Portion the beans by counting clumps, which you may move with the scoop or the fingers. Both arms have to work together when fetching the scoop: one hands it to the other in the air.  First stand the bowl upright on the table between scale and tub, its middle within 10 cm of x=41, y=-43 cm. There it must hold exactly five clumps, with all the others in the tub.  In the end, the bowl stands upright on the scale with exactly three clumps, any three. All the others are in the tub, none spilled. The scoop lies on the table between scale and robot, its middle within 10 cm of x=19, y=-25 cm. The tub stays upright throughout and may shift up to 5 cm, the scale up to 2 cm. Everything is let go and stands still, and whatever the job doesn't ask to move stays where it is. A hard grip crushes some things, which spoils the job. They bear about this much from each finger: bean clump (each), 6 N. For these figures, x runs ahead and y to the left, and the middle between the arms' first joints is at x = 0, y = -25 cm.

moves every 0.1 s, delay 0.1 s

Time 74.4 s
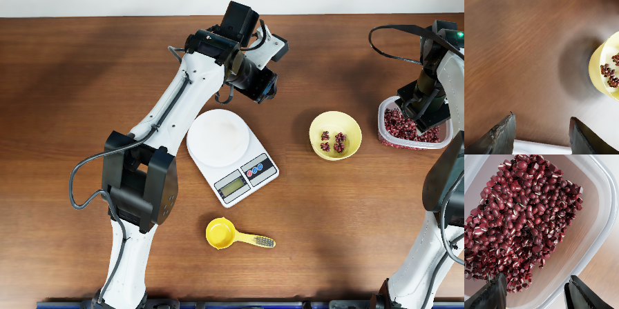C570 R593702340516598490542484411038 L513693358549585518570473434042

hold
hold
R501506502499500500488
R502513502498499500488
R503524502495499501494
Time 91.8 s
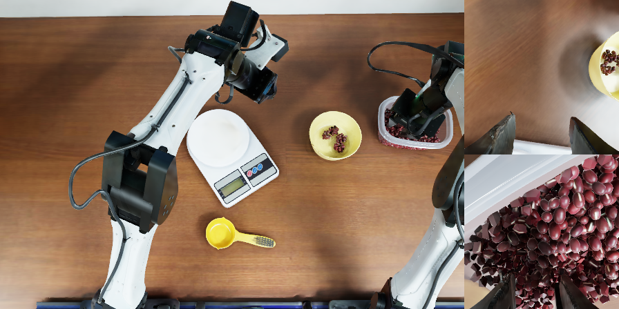C570 R587715343484599502577514437026 L513693358549585518570473434042

R504447514512500497500
R497434514512499497500
R489426513511498497500
R466441504509502498500
R446460498507506499500
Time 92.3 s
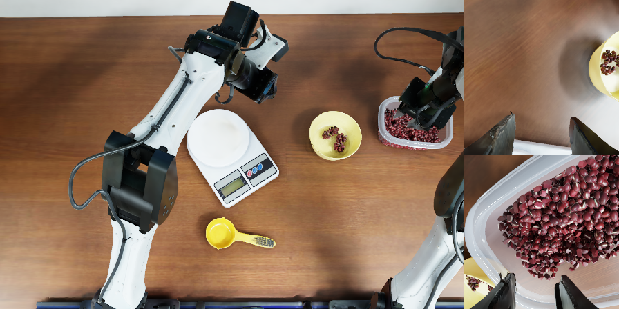C570 R586701344486599507577516438026 L513693358549585518570473434042

R427477491506511500500
R422487491506515500500
R430490492505517500500
R441489494505518500500
R464503498503518500513
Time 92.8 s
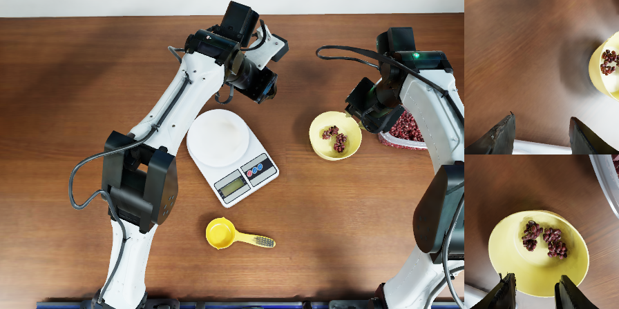C570 R556698342486598513574519436026 L513693358549585518570473434042

R481516500500517499513
R493516501499512499506
R498515502499509499500
R499511501500505499500
R498506500500503499500
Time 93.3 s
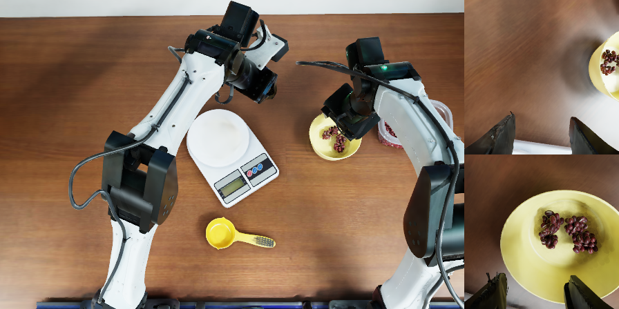C570 R550704342488598515565519426038 L513693358549585518570473434042

R498501500
R497500501
R497500500
R497499500
R497499500
R497499500
R498499500
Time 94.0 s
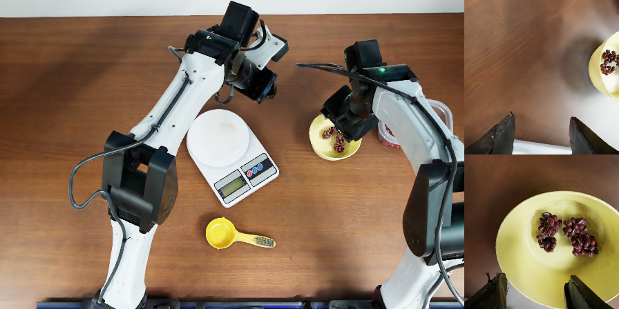C570 R550705342489598515564519426038 L513693358549585518570473434042

hold
hold
hold
hold
R498506502499501500493
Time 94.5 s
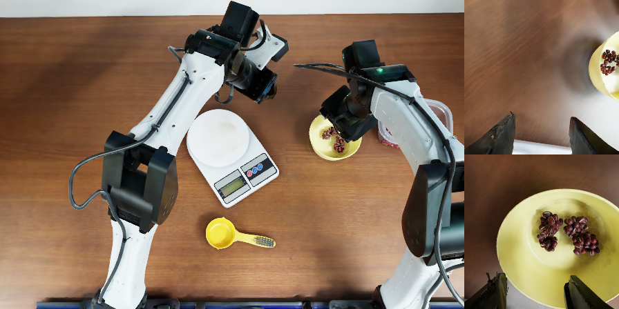C570 R549705342490598515563518425038 L513693358549585518570473434042

R497514504498502500493
R497526504496502500500
R498534503494502500500
R500533500493501500500
R500530497493501499500
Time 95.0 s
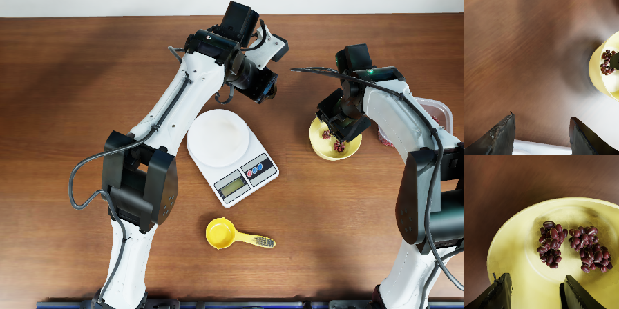C570 R549713343490599512562515423032 L513693358549585518570473434042

R500521497495501500500
R500516497496500500500
R500511498497500500500
R500509498
R500506499
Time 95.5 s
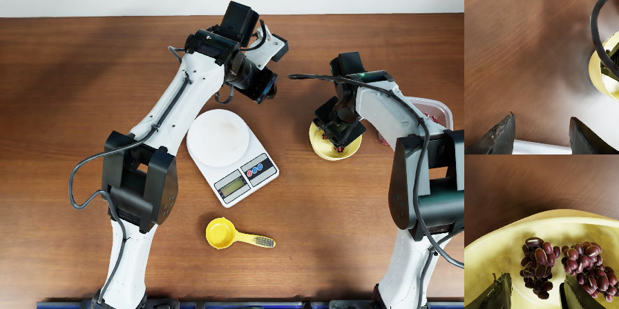C570 R549721342491599506561510422032 L513693358549585518570473434042

R500504499
R500503498
R500503498
R500503499
R500503499
R500503499
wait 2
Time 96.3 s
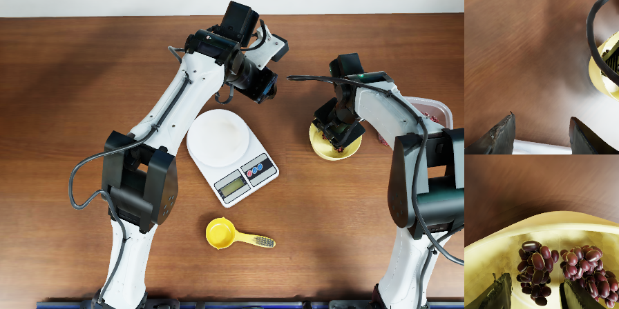C570 R549722342491600505562509422032 L513693358549585518570473434042

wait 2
R501500501
R502500502
R502499503
R502499505501500500500
R502499505
R502499504
R502499504501500500493
R502499504501500500493
R502499504501500500491
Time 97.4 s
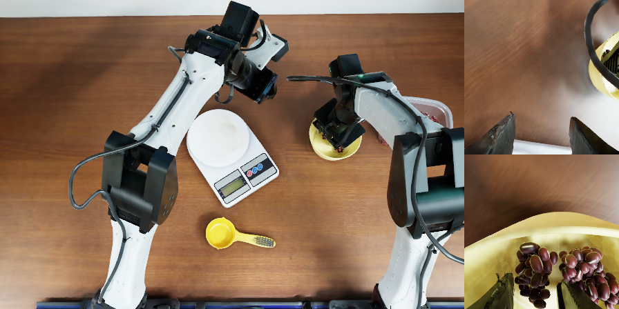C570 R549723342492600504562509422027 L513693358549585518570473434042

R501499504501500501494
R501499504
R501498504
R501485506504499501500
R501471508508499501500
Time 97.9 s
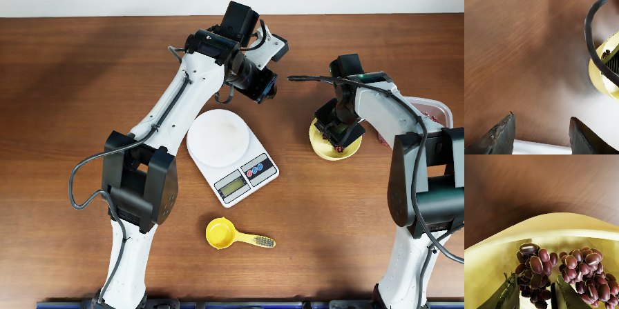C570 R549723342491600504561509422020 L513693358549585518570473434042

R500461508509499501500
R499452507511500501500
R499434506515500502500
R500422503517500502500
R500436501514500502500
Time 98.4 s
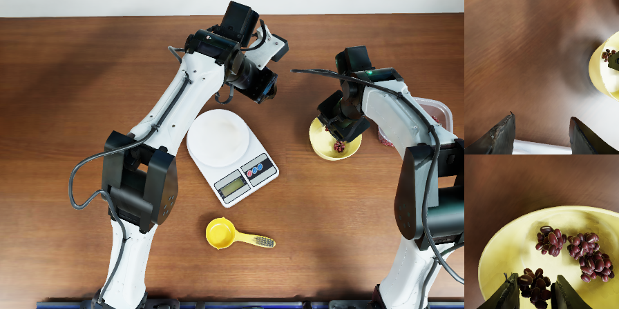C570 R549712344490599514561517423020 L513693358549585518570473434042

R500458499509500501500
R501479498504500500500
R501486498
R501486498
R500486498
